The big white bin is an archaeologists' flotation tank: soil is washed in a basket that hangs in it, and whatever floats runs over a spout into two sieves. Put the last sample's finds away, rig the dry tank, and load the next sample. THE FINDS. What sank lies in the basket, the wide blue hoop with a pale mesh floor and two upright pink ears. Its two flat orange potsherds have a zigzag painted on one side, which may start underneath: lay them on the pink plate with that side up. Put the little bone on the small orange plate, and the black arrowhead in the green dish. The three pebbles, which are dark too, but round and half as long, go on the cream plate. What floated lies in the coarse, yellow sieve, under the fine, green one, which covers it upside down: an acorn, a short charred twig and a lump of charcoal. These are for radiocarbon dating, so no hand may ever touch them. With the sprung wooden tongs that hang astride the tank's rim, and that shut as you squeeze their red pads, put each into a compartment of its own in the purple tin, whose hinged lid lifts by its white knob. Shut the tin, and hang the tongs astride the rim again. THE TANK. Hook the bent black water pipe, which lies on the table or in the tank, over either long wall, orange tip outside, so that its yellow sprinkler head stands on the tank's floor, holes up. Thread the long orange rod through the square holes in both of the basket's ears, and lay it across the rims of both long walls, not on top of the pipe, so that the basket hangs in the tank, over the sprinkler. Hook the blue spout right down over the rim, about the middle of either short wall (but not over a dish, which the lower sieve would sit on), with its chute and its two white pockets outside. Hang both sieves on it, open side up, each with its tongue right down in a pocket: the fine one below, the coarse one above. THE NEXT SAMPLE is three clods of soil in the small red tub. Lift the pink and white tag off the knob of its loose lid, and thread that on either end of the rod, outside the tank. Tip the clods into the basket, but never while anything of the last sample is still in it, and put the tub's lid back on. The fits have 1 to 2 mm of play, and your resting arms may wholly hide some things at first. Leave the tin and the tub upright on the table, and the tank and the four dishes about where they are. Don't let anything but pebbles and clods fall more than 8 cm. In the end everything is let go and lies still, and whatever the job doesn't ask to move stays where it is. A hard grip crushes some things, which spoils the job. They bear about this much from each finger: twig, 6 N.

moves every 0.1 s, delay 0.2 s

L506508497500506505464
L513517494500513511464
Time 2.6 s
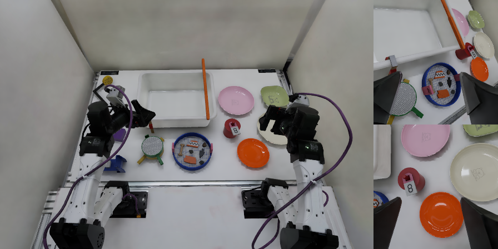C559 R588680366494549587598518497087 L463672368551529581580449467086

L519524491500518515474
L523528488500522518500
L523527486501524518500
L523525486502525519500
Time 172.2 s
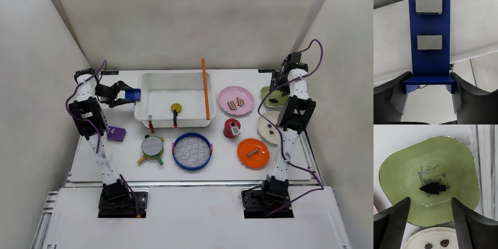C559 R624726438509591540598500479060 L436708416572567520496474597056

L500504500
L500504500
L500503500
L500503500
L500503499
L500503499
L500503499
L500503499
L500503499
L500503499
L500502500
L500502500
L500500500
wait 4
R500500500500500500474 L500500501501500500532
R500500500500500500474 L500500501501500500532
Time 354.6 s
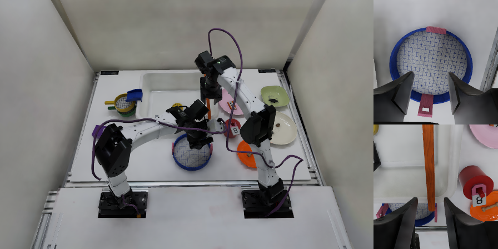C559 R529696399501595531600498503039 L519713356551586507513500401050

L522508498500508498500
L520507498500508498500
L518507498500507497500
L517507498500507498500
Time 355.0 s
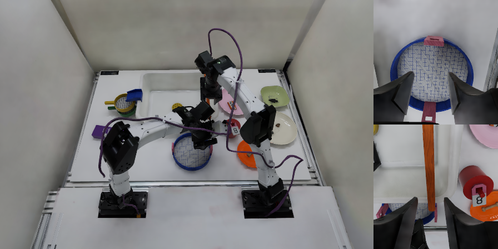C559 R529696399501595531600498503039 L524715356551586504507501400050

L517507497500506498500
L518507498500506498500
L515507497500505498500
L513505498500504498500
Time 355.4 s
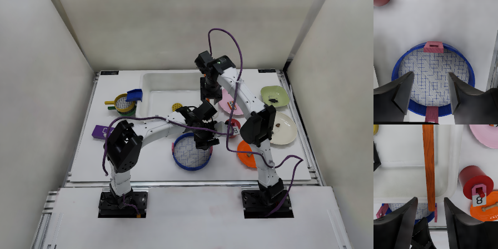C559 R529696399501595531600498503039 L526716356551586502503501400050

L511504498500504498500
L510503498500504498500
L510504498500503498500
L510504498500503498500
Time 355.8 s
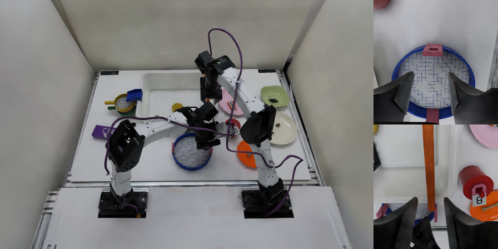C559 R529696399501595531600498503039 L527717356551586501502501400050

L508504498500503498500
L506502499
L503499500
hold
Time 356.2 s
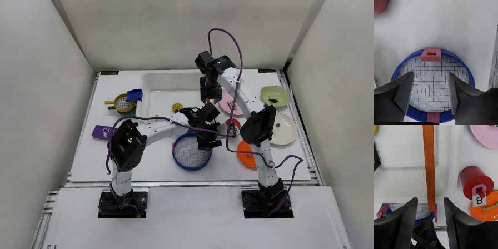C559 R529696399501595531600498503039 L529718355552586500499500400050

hold
hold
hold
R499508503500500501491 L503507500
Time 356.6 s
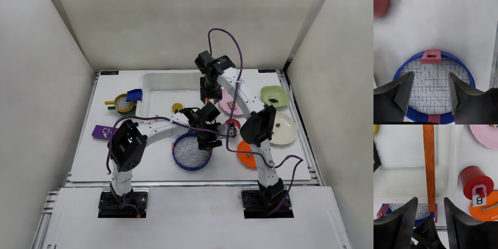C559 R529696399501595531600498503039 L530718355553585500498501400050

R499515505500500501491 L506513500
R500520505500499501494 L508517500
R502521503 L507519499
R502514503 L504517499
R502505504 L502515499
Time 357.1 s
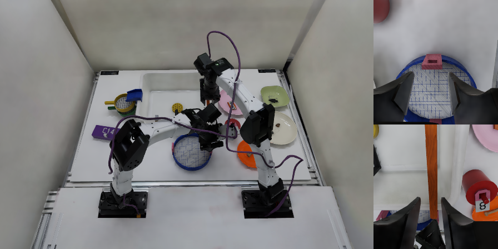C559 R528701401501595531600498503030 L532720356554584500497501400050

R503503503 L500515498
R504503502 L499516497498498502500
R505504500 L498518497498498503500
R505502500 L497519496497498503500
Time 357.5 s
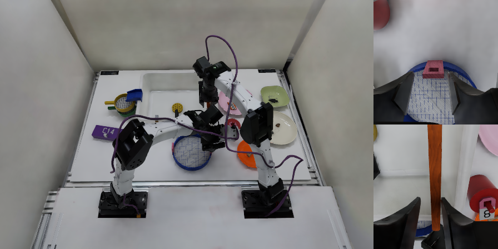C559 R527706402500595531600499504030 L535722356555584500496503400050

R506501499 L496516496497498503500
R506498498 L494513496497497503500
R507496497 L494511495497497503500
R507496496 L493511495497497503500
